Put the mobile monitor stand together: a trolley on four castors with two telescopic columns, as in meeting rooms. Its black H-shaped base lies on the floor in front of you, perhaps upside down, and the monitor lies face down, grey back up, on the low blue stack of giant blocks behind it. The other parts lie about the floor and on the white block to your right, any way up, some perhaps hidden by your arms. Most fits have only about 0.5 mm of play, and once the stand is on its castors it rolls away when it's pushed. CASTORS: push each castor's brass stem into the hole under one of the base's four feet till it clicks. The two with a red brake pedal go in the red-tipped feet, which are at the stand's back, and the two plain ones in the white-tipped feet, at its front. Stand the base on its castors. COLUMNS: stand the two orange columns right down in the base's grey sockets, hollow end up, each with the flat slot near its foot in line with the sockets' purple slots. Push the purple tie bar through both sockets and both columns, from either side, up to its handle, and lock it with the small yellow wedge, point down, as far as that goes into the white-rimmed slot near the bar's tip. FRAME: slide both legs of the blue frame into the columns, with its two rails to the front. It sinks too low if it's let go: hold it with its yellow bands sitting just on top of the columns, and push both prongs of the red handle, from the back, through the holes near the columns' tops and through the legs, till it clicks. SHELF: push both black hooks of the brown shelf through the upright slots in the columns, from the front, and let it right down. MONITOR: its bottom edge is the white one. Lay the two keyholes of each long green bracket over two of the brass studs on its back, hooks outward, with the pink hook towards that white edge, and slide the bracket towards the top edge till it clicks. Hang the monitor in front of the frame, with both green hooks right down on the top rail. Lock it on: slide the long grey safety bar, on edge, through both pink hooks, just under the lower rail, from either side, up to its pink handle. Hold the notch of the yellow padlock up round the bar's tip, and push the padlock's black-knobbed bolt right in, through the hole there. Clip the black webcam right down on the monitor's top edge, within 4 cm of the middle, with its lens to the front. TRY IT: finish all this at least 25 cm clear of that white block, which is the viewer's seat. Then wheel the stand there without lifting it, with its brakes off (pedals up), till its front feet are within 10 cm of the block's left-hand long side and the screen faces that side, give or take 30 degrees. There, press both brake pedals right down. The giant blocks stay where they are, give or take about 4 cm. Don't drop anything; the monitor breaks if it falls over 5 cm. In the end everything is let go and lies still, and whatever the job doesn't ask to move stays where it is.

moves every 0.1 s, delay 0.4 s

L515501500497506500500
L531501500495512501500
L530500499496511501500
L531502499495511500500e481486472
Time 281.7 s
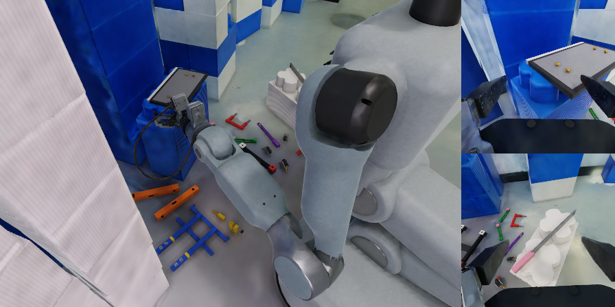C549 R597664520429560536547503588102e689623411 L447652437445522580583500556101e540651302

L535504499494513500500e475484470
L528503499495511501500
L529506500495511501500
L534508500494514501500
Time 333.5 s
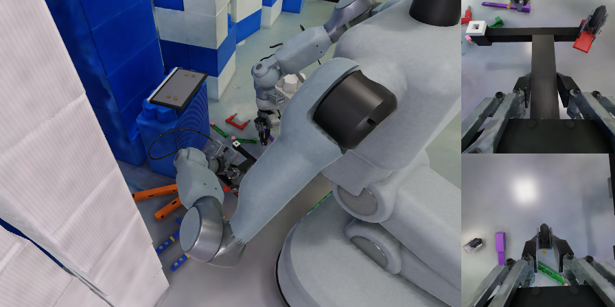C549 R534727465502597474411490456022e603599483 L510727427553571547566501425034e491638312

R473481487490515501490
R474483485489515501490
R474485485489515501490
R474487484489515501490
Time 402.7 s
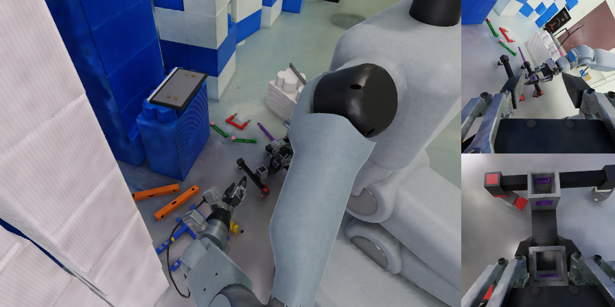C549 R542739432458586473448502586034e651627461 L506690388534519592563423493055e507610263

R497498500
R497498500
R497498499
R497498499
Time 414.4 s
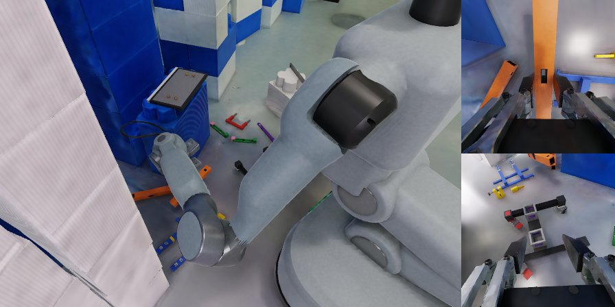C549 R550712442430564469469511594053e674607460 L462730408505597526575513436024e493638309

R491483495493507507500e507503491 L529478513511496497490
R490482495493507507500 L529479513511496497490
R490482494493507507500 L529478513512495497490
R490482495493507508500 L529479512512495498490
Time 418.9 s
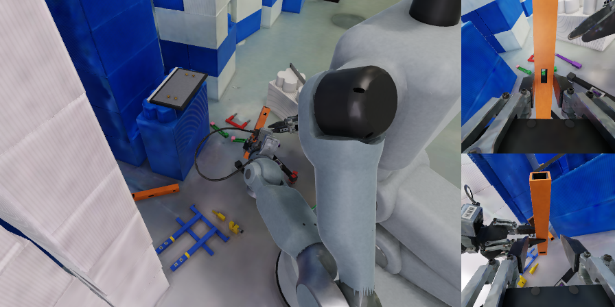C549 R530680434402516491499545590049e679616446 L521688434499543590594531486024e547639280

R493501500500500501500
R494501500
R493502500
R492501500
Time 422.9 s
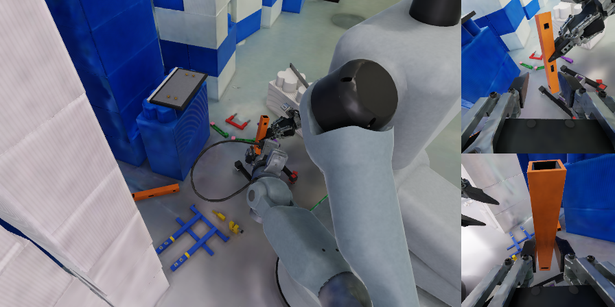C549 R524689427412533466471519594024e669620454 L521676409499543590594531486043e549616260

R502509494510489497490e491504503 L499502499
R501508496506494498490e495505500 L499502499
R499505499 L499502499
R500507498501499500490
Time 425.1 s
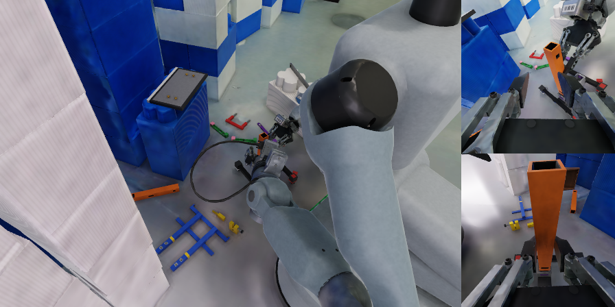C549 R526701423427550454447501585024e662622458 L521676409499543590594531486043e549616260

R501504499
R501506499
R501509500
R502508500
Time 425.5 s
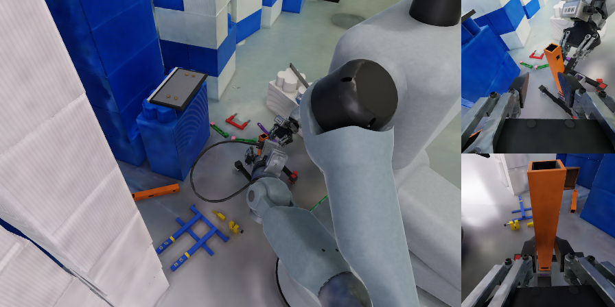C549 R526702423427550454447501585024e662623457 L521676409499543590594531486043e549616260

R502508500
R502508500
R502508500
R501508500
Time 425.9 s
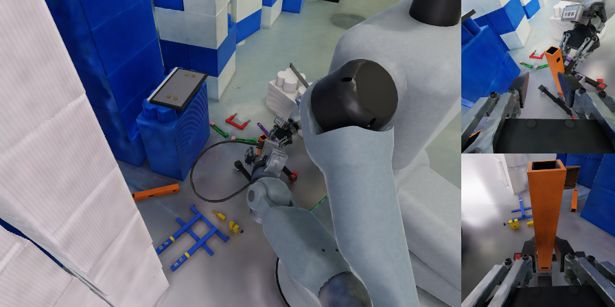C549 R526704423427550454447501585024e661624457 L521676409499543590594531486043e549616260

R501509499
R501508499
R502508500
R502508500
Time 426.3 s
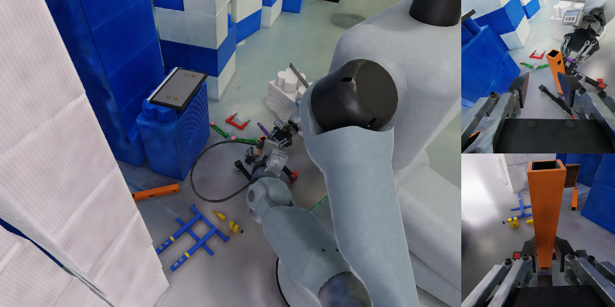C549 R526707424427550454447501585024e661624457 L521676409499543590594531486043e549616260

R502508500
R502507499
R502506499
R502506500
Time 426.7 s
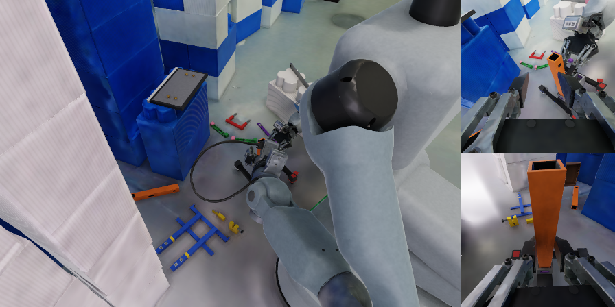C549 R526709423427550454447501585024e660625456 L521676409499543590594531486043e549616260

R502505500
R502504500
R502504500
R502504500
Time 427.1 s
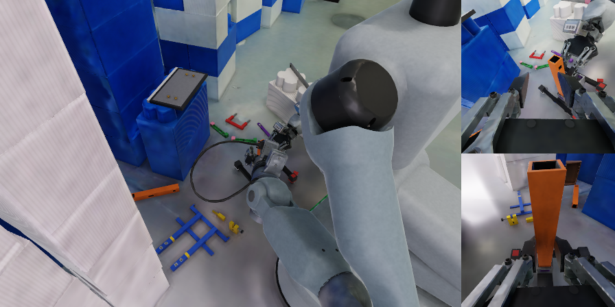C549 R526710423427550454447501585024e659626456 L521676409499543590594531486043e549616260

R500500500
hold
hold
hold
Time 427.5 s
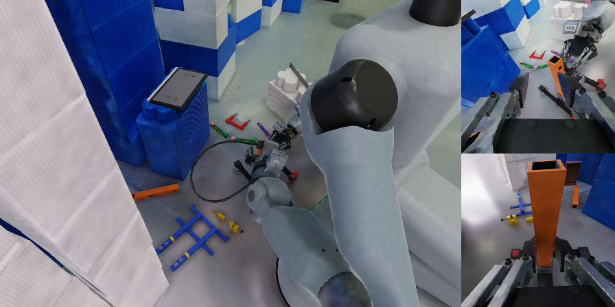C549 R526710423427549453447501585024e659626456 L521676409499543590594531486043e549616260

hold
hold
hold
hold
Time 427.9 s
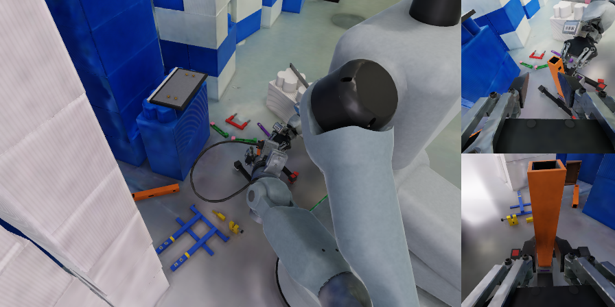C549 R526710423427550454447501585024e659626456 L521676409499543590594531486043e548616259

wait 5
R500500500500500501515 L494506492497504506500
R500500500500500501515 L489512485495509512500
R511493505500500501513 L485514482495511515500
R522484509 L485516482494511515500
R528485499 L486516484494511513500
R527488483 L486515485494510513500
R519492479 L489510490496507509500
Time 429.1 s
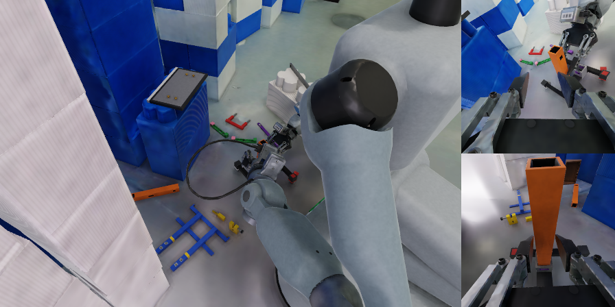C549 R528710424427550454447500585037e661624456 L517680405502548588587543475043e542614258

R518495477 L492508493497506507500
R519495473 L491510492497507508500
R524497466 L489511491496507509500
R515496476e512497491 L492507494497504506500
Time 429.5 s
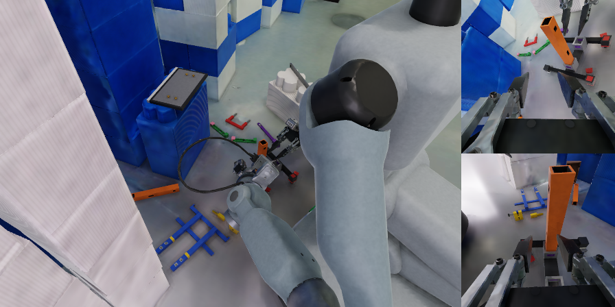C549 R539707423427550454447501585038e669617456 L512686399504555583574554460043e534611256

R505496488e506501493 L490510494496506508500
R498496497 L485516490494510512500
R497496497 L482520489493511514500
R497497497 L483521490492510514500
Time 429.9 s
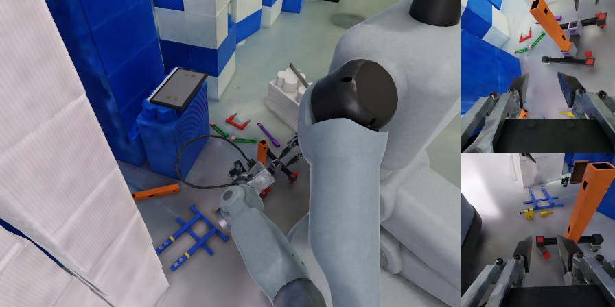C549 R547706413427550454447500585038e674614454 L508690396505559580564560452043e528609256

R497497498 L483522492492510513493
R499498499 L482522493492510513493
L481523495492509514495
L481523497491508514500
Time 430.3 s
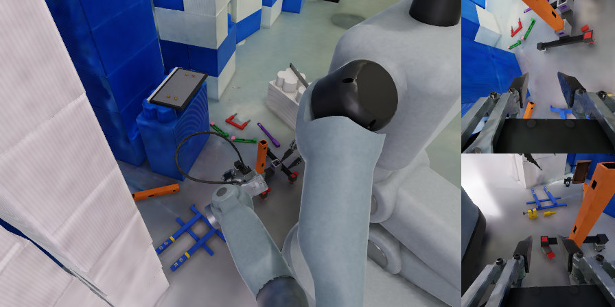C549 R547706413427550454447500585038e675614453 L501698391503568573544565438043e521609257

L480524500491507514500
L478524503491506515500
L476524504490504514500
L476523507490503513500
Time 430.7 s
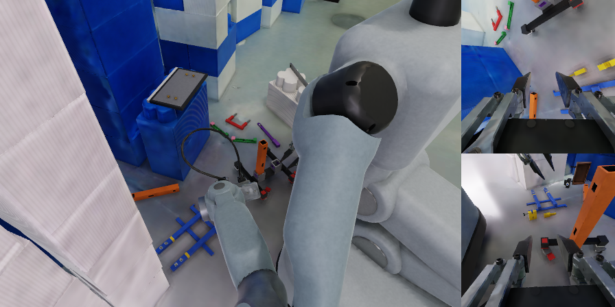C549 R546706413427550454447500585038e675614453 L493707389497577564521563425037e513611261

L484514507494502508500
L484513508494500505500
L475516508492499507500
L474515511492499507500
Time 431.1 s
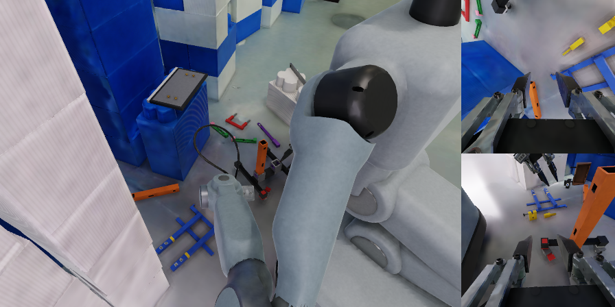C549 R546705413426549454447500585038e675614453 L481717389483583553503554416037e509618268

L474515511492499504500
L471514513492498502500
L467513513492497502500
L480508510496498502500
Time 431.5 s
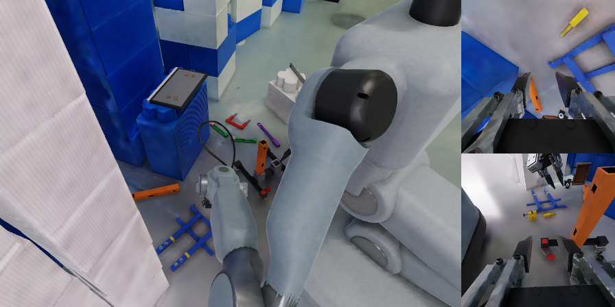C549 R546705413426549454447500585038e675614453 L472723392474586543499545410037e506627277

L481508510496498499500
L476512511493497497500
L466510516492496497500
L479507510495497498500
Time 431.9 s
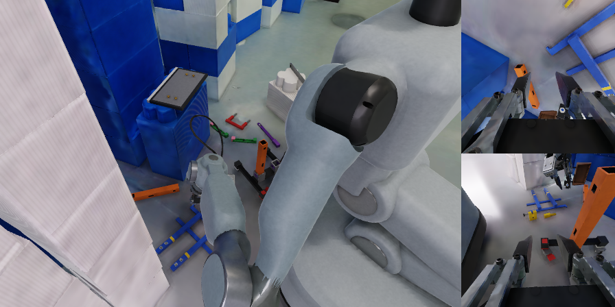C549 R546705413426549454447500585038e675614453 L461727396470589534501536407037e502634289

L479506511496497497500
L476510512494496493500
L467508517494495493500
L477505510496497496500
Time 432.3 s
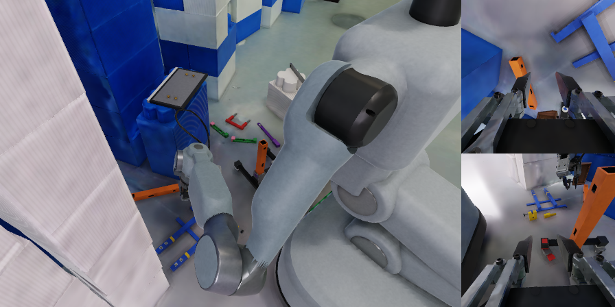C549 R546705413426549454447500585038e675614453 L451730401472593524507527404037e498639301

L479507510495497495500
L477510513494496492500
L472506517495495492500
L480504509496497494500
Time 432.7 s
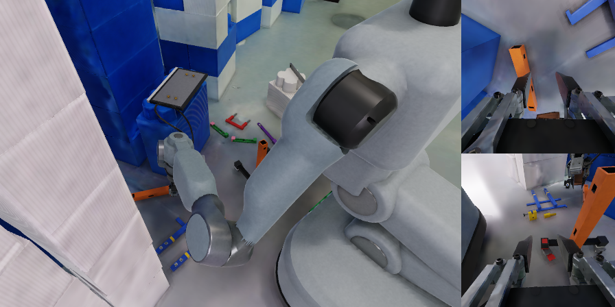C549 R546705413426549454447500585038e675614453 L441733405479596516514519403037e493641316

L485504507496498495500
L487505506496498495500
L488503508497498495500
L490503505498498495500
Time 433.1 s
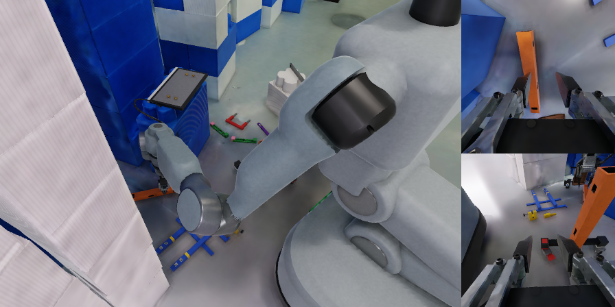C549 R546705413426549454447500585038e675614453 L433736411488599508520511403037e488639331

L493503504498498496500
L494503503498499497500
L495502504499499498500e492489515
L494502503499499498500e491488515
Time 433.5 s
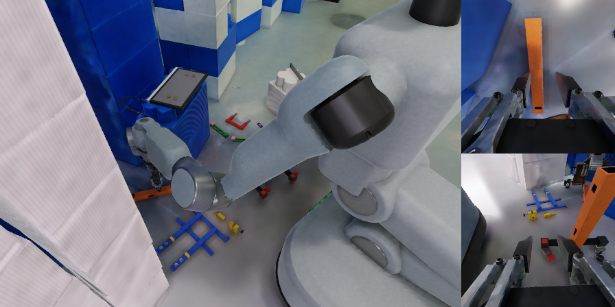C549 R546705413426549454447500585038e675614453 L429737413495600504523505403037e485636343

L492501501498500498500
L495501502
L498501502
hold
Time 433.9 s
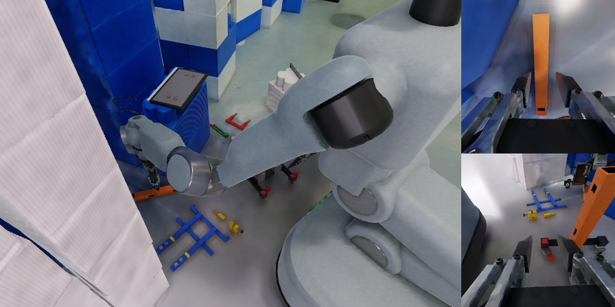C549 R546705413426549454447500585038e675614453 L426738415498600502526503403037e482633350

hold
hold
hold
L501509501
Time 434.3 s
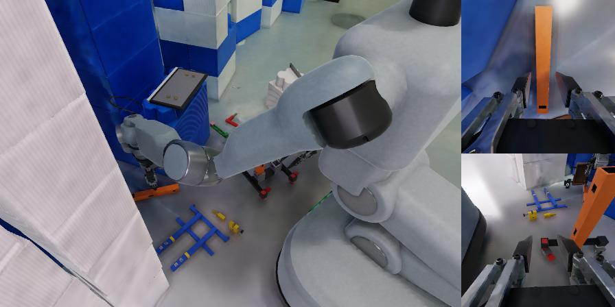C549 R546705413426549454447500585038e675614453 L425738415500600501526501403037e481630354

L501516500
L502515498
L500512497
L500511499
L501510498
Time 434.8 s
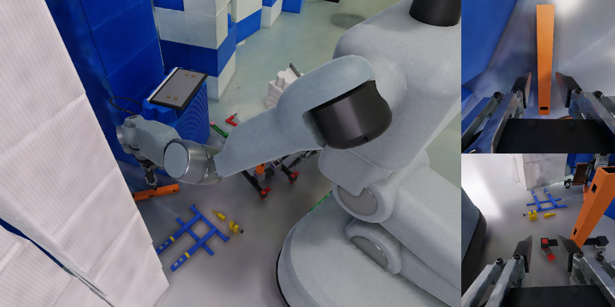C549 R546705413426549454447500585038e675614453 L425741416500600502525502403037e481630356

L501506498
L500506499e499494510
L500507500e499493513
L499507498
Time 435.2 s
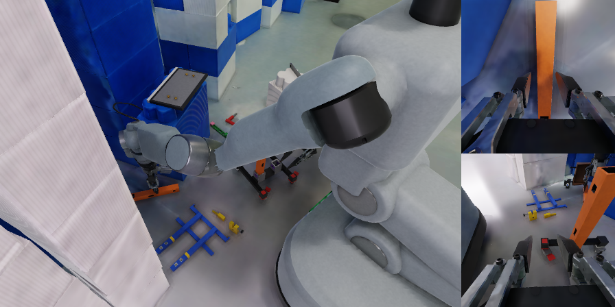C549 R546705413426549454447500585038e675614453 L425746416500600501525501403037e482629360

L500507497
L500505498
L500503498499499499463e500495510
L500500499499499500463e500496507
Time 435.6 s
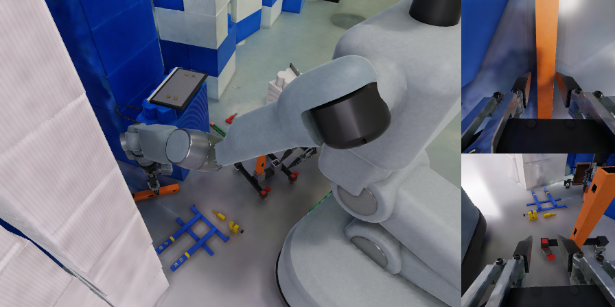C549 R546705413426549454447500585038e675614453 L425748416500600502525502403037e482627363

L499499499500500500474e500500499
L499501498500500500477
L499500499500499500477
L500499501500500500477
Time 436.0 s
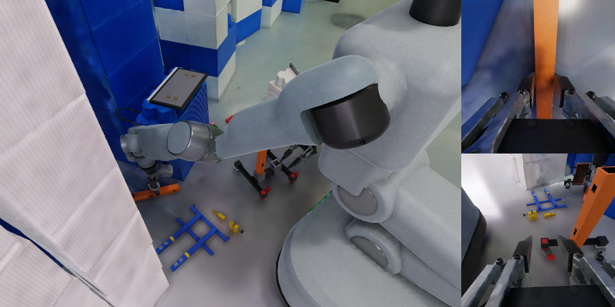C549 R546705413426549454447500585038e675614453 L425749416500600501526501403024e482625367

hold
hold
hold
hold
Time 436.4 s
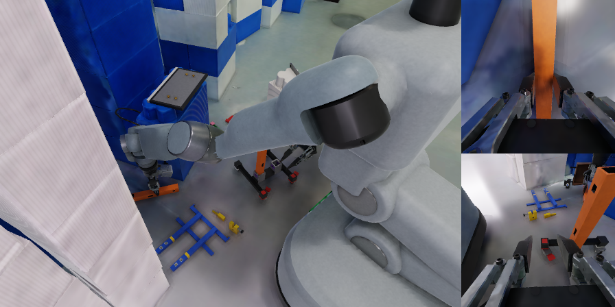C549 R546705413426549454447500585038e675614453 L425749416500600501525501403024e482626366

R504494513500501500500 L501490499501499500490
R509487526501502501500 L503480499
R510486533502503502500 L502477502502499500490
R510485531502502502510 L512480506505497499490
R512485530501502501510 L519483501507493498490
R512484530501502501507 L523487495506493498490
